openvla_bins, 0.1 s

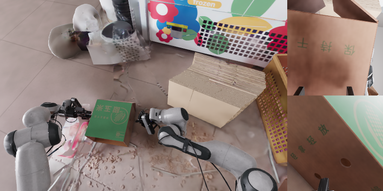R -41 170 1049, -74 21 65, -39 -91 -15, 0. L -368 137 1110, 98 10 -17, -8 -61 -79, 55. Camera 1097, -10 -49 -87

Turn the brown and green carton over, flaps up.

128 128 128 128 128 128 0 128 128 128 128 128 128 157
